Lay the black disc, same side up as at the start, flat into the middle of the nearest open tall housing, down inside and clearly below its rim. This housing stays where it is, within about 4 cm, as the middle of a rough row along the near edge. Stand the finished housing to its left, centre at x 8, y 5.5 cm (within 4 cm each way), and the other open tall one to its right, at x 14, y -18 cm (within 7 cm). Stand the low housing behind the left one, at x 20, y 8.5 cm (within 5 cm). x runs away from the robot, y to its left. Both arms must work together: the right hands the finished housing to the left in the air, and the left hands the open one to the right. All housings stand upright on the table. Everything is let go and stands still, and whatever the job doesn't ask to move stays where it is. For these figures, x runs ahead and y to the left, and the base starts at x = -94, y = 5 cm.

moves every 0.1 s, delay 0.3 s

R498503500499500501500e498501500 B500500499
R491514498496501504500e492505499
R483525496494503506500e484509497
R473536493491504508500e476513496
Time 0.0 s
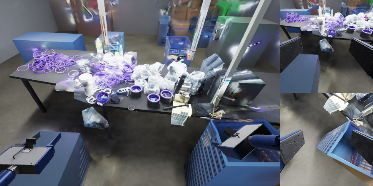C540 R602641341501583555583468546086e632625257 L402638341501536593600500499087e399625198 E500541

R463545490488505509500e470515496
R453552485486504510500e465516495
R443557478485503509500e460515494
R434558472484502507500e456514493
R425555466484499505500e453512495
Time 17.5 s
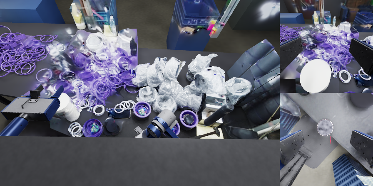C559 R506690291489599513578500563086e572628244 L402633337502536593600500498087e398620193 E500560

R494531504495501496500e487493518
R494532503495501496500e485492519
R496530501495502496500e485491518
R497525499495502496500e487491516
R498519499496501497500e489493513
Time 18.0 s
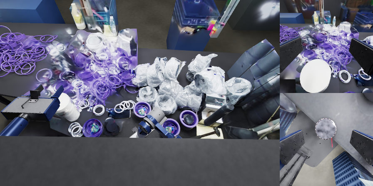C559 R504704292496600505578500563086e568626250 L402633337502536593600500498087e398620193 E500560

R499511499e494496507
R500504500e498498503
hold
hold
hold
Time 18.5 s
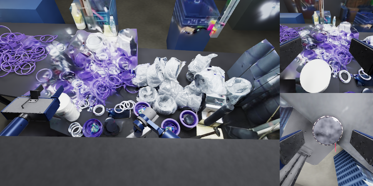C559 R503713292500600500579500561086e563623256 L402633337502536593600500498087e398620193 E500560

hold
R500503500
R500505500
R500506501
R500505501
R500504501
R500504500499500499500
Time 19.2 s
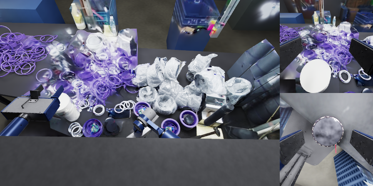C559 R503715292500600500579500561086e563623256 L402633337502536593600500498087e398620193 E500560

R500504500
R499503501
R500503501
R500503500
R500503500
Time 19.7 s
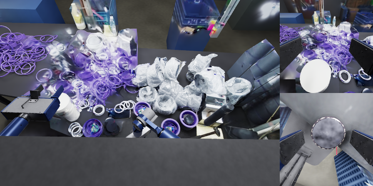C559 R503717292501600499580500561086e562622257 L402633337502536593600500498087e398620193 E500560

R500502500
R500502500
R500502500
R500502501
R500502501
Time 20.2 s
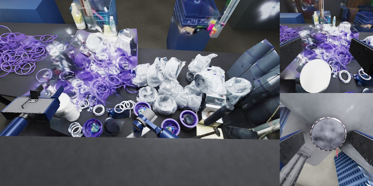C559 R503718292501600499580500561086e561622257 L402633337502536593600500498087e398620193 E500560

R500502500
R500503500
R500502500
R500502500
R500502500
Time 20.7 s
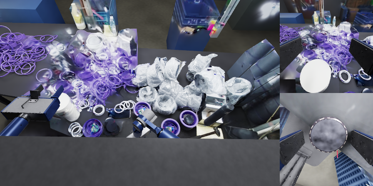C559 R503719292501600499580500560086e561622257 L402633337502536593600500498087e398620193 E500560

hold
R500500500
hold
hold
hold
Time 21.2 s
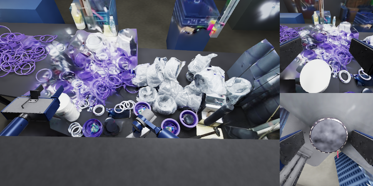C559 R502719292501600499580500560086e561622258 L402633337502536593600500498087e398620193 E500560

hold
R500500500500500500469
R500500500500500500469
R500500500500500500487
R500500500500500500490
R500500500500500500490
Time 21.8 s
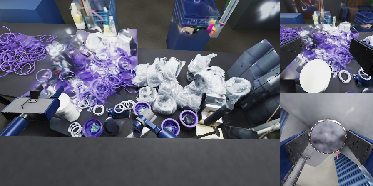C559 R502719293501600499580500560066e561622258 L402633337502536593600500498087e398620193 E500560

R500500500500500500490
R500487500
R501474501
R512468505
R523467508501500501490
R530468509
R532469510
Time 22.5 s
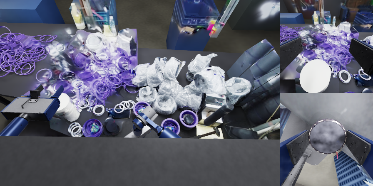C559 R503710294500600500580500560066e565623257 L402633337502536593600500498087e398620193 E500560

R533469511
R532468511
R519482507
R505496502
hold
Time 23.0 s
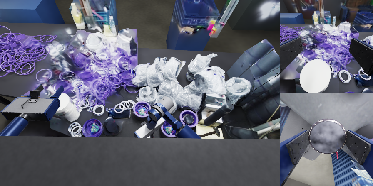C559 R520694298500600499580501560066e576627257 L402633337502536593600500498087e398620193 E500560

hold
hold
R508501503e504501499
R528504510498500500490e514504494
R551507517e524507489
R566507522e531507486
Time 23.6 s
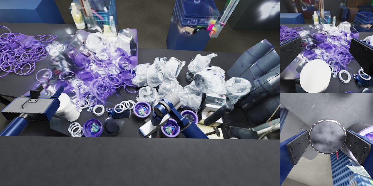C559 R522692300500600500580500560066e581627258 L402633337502536593600500498087e398620193 E500560

R566504520501500500490e530506486
R547502513e522503490
R520501504e509501496
R504500500
hold
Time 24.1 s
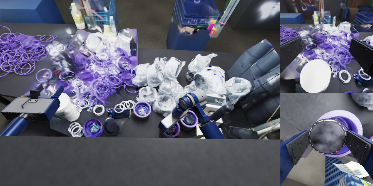C559 R552695310500600500580500560066e591629254 L402633337502536593600500498087e398620193 E500560

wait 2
R500504501501500499490
R500508501
R499508501
R500507501
R500506501
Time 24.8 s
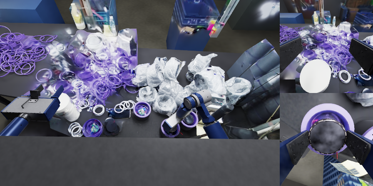C559 R552696310501600501579499561066e593630253 L402633337502536593600500498087e398620193 E500560

R500506501
R500505501
R500505500
R500505500
R500504500
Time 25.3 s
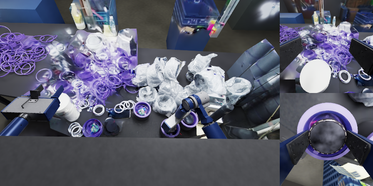C559 R552699311501600501580499560066e592630252 L402633337502536593600500498087e398620193 E500560

R501503500
R501503500
R500503500
R500503500
R500502500
